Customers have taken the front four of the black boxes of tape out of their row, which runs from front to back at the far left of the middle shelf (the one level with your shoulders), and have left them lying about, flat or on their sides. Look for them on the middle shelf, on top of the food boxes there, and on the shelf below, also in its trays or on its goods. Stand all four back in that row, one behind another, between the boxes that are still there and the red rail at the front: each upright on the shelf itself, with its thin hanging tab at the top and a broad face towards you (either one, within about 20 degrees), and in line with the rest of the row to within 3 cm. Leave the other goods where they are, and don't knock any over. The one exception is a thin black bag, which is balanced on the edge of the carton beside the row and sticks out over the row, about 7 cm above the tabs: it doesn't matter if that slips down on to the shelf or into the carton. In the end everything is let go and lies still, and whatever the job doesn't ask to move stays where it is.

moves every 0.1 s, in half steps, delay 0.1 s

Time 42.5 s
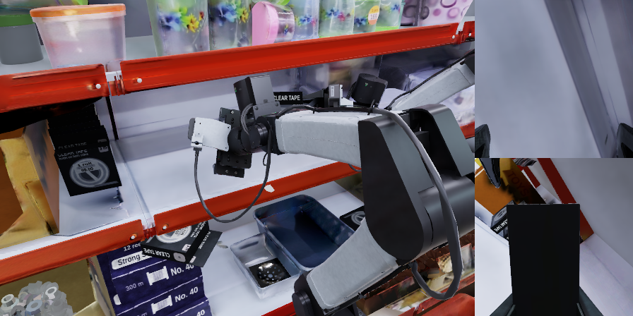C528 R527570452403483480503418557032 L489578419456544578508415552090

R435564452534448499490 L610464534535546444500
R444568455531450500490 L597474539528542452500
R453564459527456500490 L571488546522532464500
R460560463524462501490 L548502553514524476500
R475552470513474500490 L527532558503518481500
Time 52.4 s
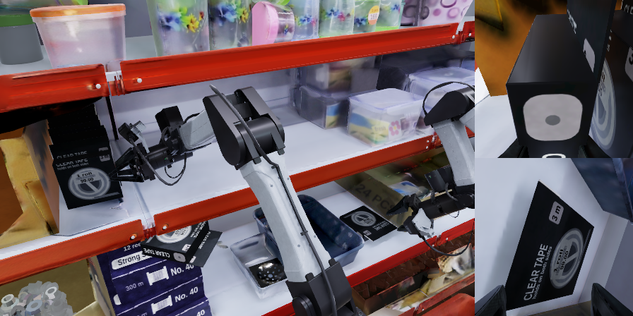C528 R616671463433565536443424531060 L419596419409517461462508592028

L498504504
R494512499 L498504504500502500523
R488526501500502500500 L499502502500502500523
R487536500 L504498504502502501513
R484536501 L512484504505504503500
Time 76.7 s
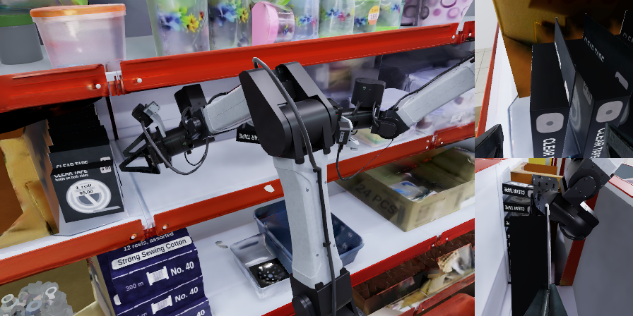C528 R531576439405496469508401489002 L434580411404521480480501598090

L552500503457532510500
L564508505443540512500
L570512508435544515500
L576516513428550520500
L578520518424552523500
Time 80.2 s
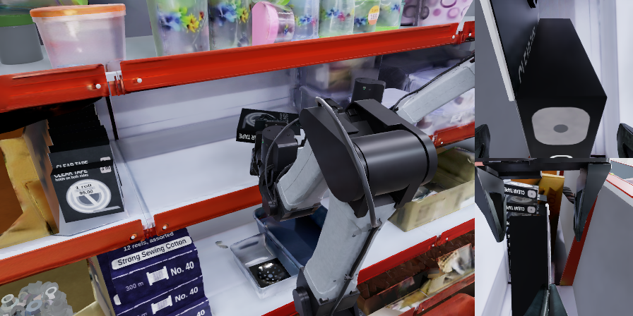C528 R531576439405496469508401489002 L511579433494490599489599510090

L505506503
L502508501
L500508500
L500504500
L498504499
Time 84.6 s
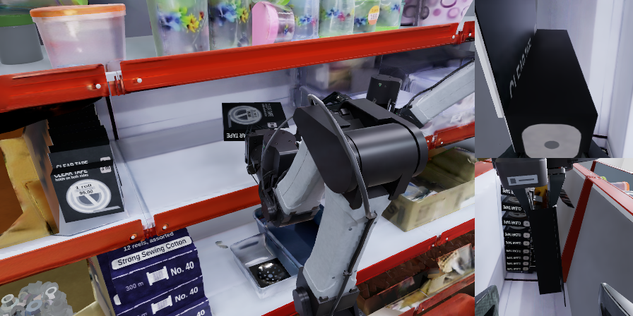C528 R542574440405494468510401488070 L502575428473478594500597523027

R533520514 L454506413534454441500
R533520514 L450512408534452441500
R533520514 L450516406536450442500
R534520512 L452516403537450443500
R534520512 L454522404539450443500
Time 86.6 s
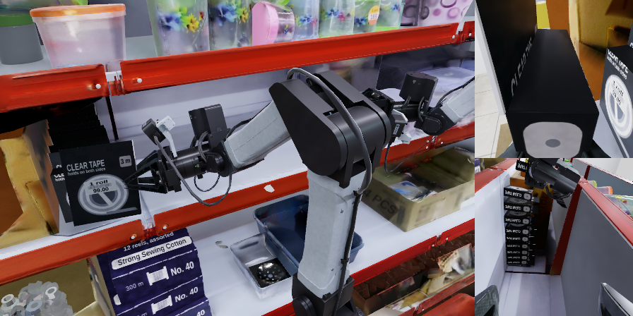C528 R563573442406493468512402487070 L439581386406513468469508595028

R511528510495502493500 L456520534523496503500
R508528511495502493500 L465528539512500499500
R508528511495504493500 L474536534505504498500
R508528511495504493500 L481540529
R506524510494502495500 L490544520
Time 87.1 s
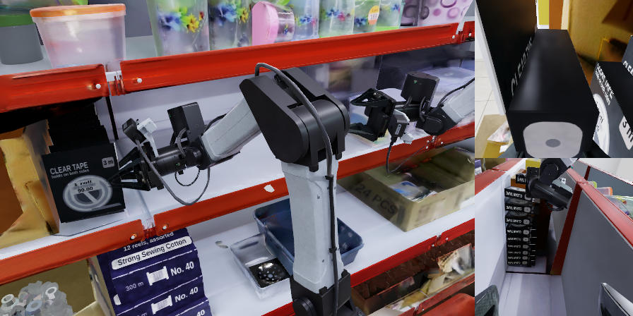C528 R564575442405494468510401488070 L431584392407513465465499594028

R504514506 L496546513
R501510503 L500548509500504496500
R499510502 L504554504498504495500
R497508501 L505558503497504492500
R497506501 L507562499494504490500
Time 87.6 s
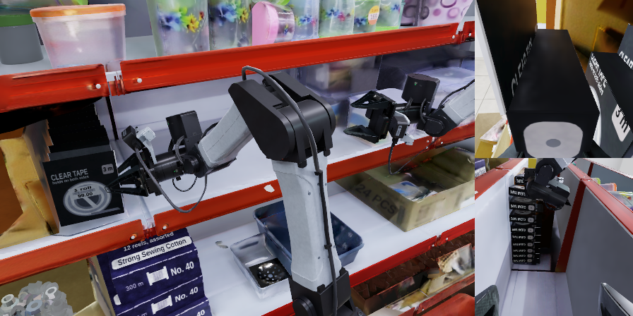C528 R565575443405494469509401489070 L430588394407512466465495593028

R499508502 L510556498494506490500
R499506502 L511548496493506492500
R499504502 L511540496495506493500
L510538498493506492500
L510540498492506489500
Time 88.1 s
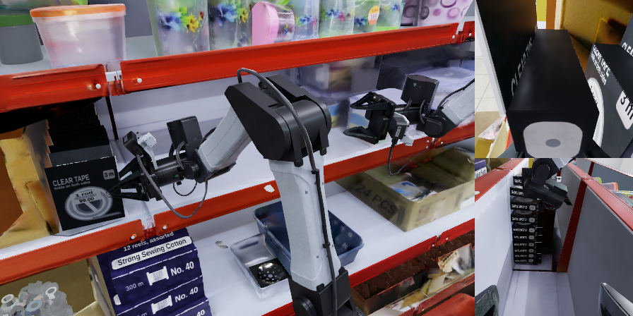C528 R564576443405495469509401490070 L430590393407512466465494593028

L510538498492506489500
L506532501493504492500
L503520504496504494500
L503512504
L503510504
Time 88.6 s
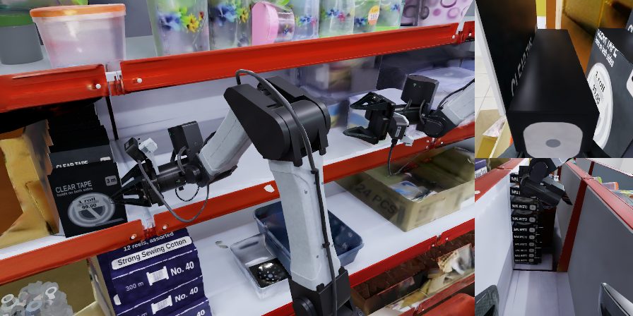C528 R564576444405495469509401490070 L430594393407514466465498594028

L503510504
L503508504
L501506503
L501506503
L501504503
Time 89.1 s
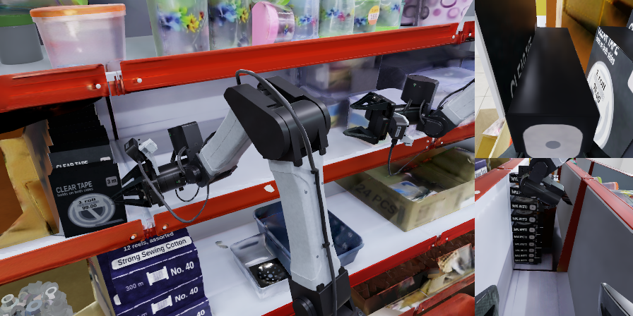C528 R564576444405495469509401490070 L431594393407515466465498594028

L501504503
L501504503
L502504501
L502504501
L502504501
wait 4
L500502500500500500523
L500502500500500500523
L504494502501500503513
L505484503504500506500
L514482503504502506500
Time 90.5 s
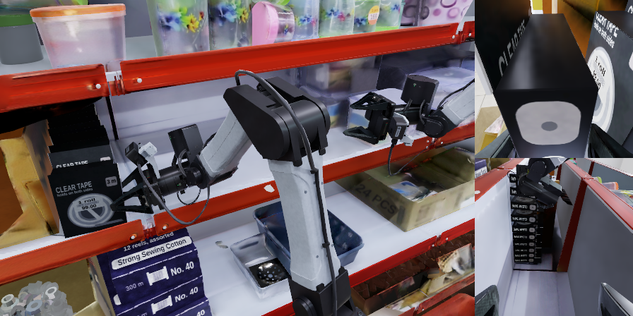C528 R564576444405495469509401490070 L431597393407517468468502595050

L523478507504504506500
L531470513505506507500
L535458515509506509500
L536448513511506510500
L538448510511506510500
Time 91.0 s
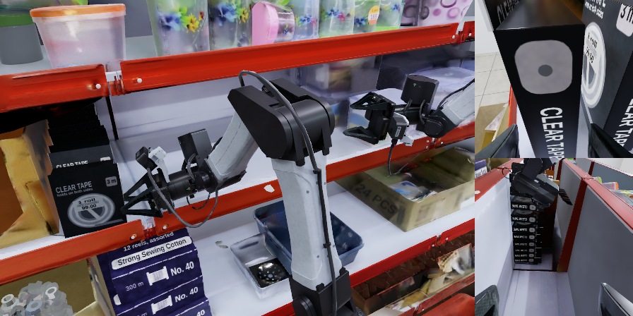C528 R564576444405495469509401490070 L437600395405518473474505596050

L540448509511508510500
L544446511511510510500
L549440513511512510500
L554436513509512509500
L555436511509512509500
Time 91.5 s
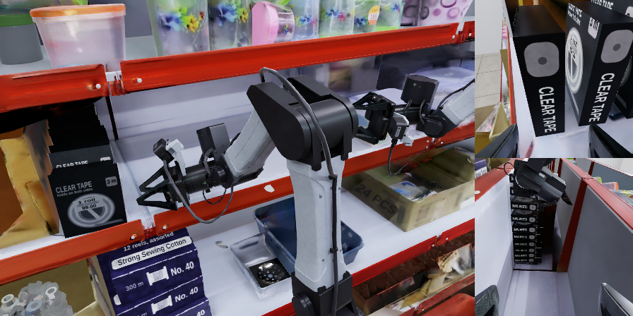C528 R564576444405495469509401490070 L446596398403518483483503599050

L555436511509512509500
L536446504509506509500
L517456497508500506500
L504466491506496505500
L503464495510496507500
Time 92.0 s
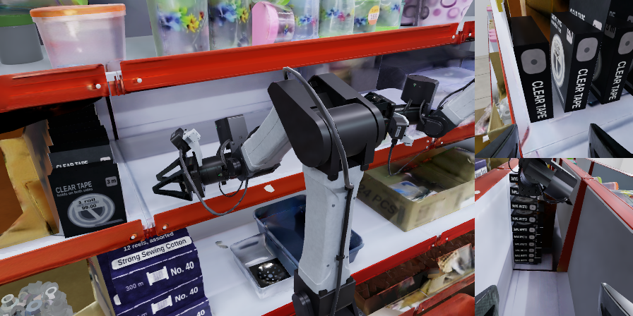C528 R564576444405495469509401490070 L453592400402519490490504599050

L502460496512496508500
L503462495512496508500
L502466496510496507500
L501474498508496506500
L498484499504496504500
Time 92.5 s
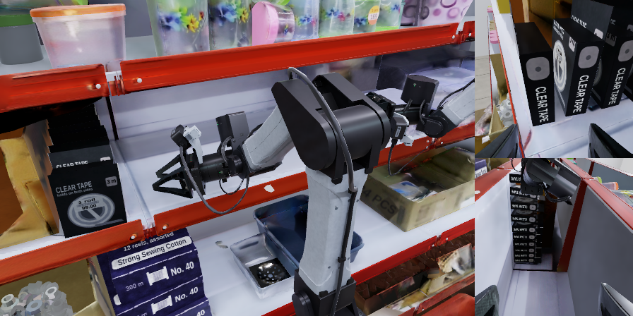C528 R564576444405495469509401490070 L453589400402517490490501599050

L497486501504498504500
L499488502
L499492502
L499496502
L499496502
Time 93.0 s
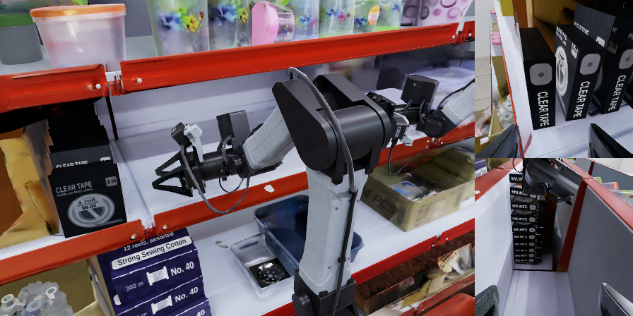C528 R564576444405495469509401490070 L453588400402515489489499599050

L499496502
L499496502
hold
hold
hold
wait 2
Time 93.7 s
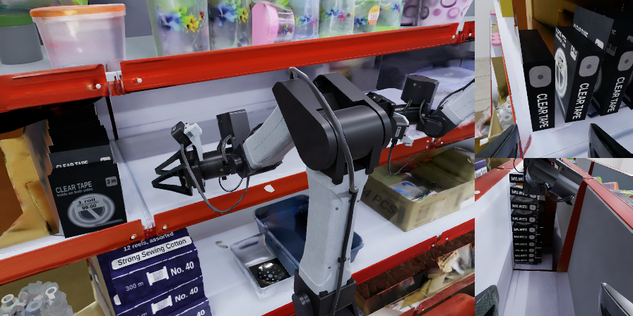C528 R564576444405495469509401490070 L453588400402515489489499599050

hold
hold
hold
hold
hold
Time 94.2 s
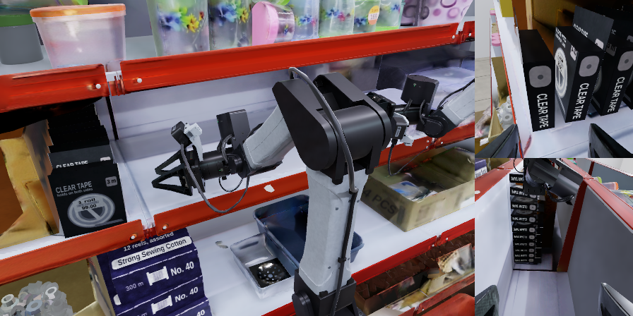C528 R564576444405495469509401490070 L453588400402515489489499599050

hold
hold
hold
hold
hold
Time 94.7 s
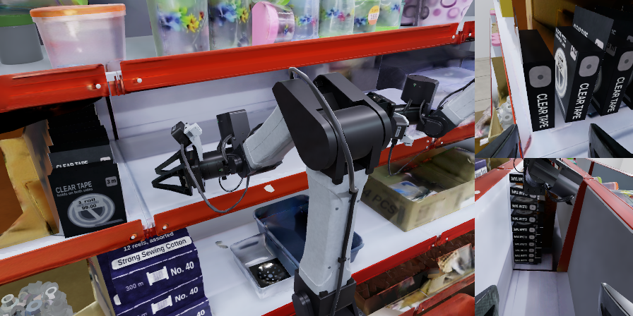C528 R564576444405495469509401490070 L453587400402515489489499599050

done
